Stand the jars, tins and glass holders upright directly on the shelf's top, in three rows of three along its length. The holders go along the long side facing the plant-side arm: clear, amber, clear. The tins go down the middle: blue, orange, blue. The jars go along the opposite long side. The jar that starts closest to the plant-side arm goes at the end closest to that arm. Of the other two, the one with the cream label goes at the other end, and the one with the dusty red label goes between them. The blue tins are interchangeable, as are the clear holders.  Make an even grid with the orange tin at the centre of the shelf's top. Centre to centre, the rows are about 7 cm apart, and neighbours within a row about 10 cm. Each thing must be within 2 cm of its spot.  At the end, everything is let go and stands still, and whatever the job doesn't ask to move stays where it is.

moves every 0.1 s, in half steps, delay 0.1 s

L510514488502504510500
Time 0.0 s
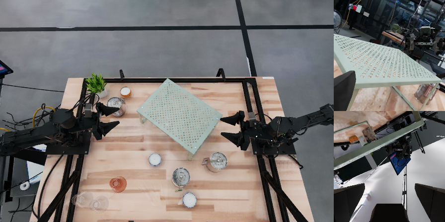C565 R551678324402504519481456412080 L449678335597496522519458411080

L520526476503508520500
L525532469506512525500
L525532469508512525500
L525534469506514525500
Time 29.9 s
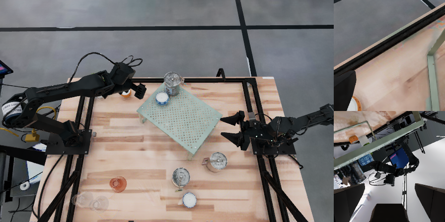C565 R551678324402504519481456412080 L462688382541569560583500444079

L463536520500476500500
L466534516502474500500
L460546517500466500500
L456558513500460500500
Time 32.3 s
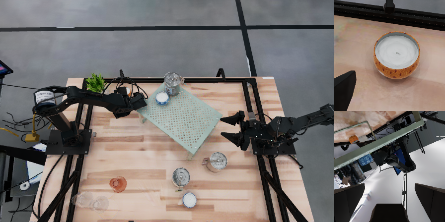C565 R551678324402504519481456412080 L442718380484564575598500521079

L498504498
L496504501
L496502499
L496502499
L496504499
L498504498
hold
hold
L496502501
L496502501
hold
hold
L498504498
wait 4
L496510513
L494520525
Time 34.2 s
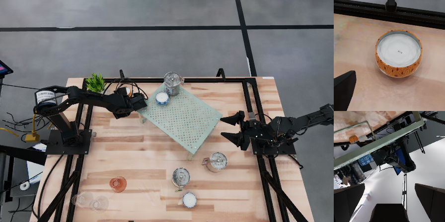C565 R551678324402504519481456412080 L442719380483564575598500522079

L492532538
L493536542
L490536540
L490534536
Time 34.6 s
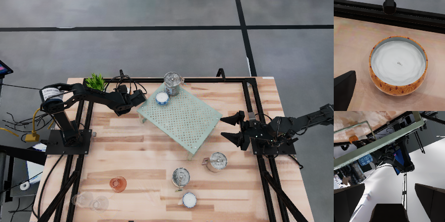C565 R551678324402504519481456412080 L441725388483564575598500522079

L492526528
L495518521
L498510511500500500460
L500504502500500500460
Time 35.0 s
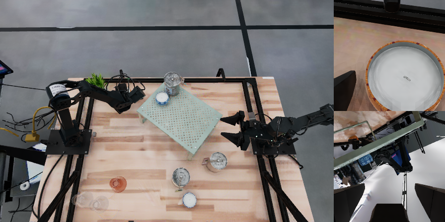C565 R551678324402504519481456412080 L439729393483565574598501522074

L500502498500500500460
L500500500500500500460
L500502498500500500460
L500500500500500500460
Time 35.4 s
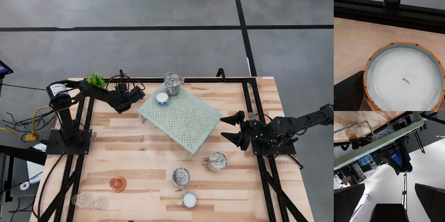C565 R551678324402504519481456412080 L439730393483565574598500522062

L502482500
L504462499
L513438492500506498490
L520424487502510498490
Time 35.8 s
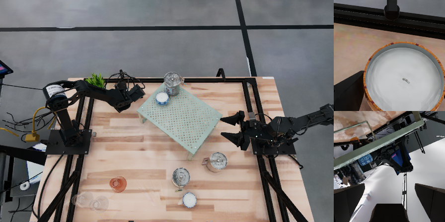C565 R551678324402504519481456412080 L440725392483565574598501521062

L527416481500514498490
L531414479500514500490
L536410474500516500490
L540410471500518500490
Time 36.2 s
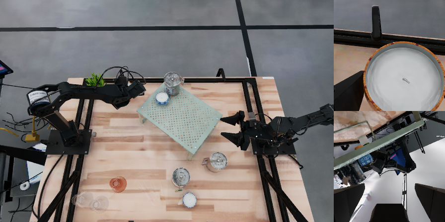C565 R551678324402504519481456412080 L445709389490565575599500512062

L545406468502520498490
L549406466500522500490
L556410460500524500490
L560410458500526498490
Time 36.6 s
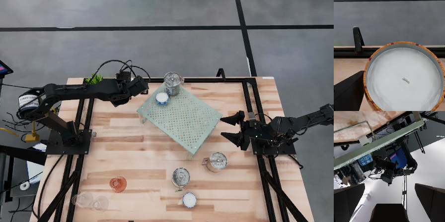C565 R551678324402504519481456412080 L455690382501565576600500498062

L567422451500530498490
L574430445500530498490
L571452448500528500490
L564470455500524500490
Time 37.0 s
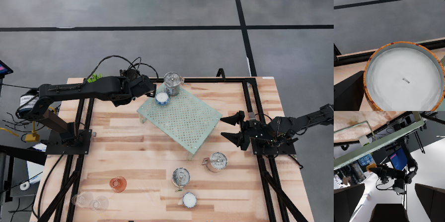C565 R551678324402504519481456412080 L470675371519565574597499476062

L558478460500524500490
L536486474500514500490
L539494475502514500490
L549498468502520500490
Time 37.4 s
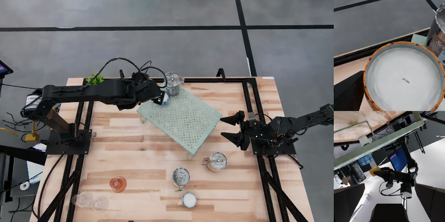C565 R551678324402504519481456412080 L479672366526565571594500465062

L564496457500526500490
L539496475500516500490
L539504475500516500490
L552512469500520498490
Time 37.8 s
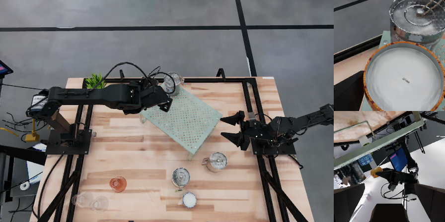C565 R551678324402504519481456412080 L488672359536565567588500453062

L565514461500526500490
L563518463502526500490
L563524465502526500490
L558526468500524498490
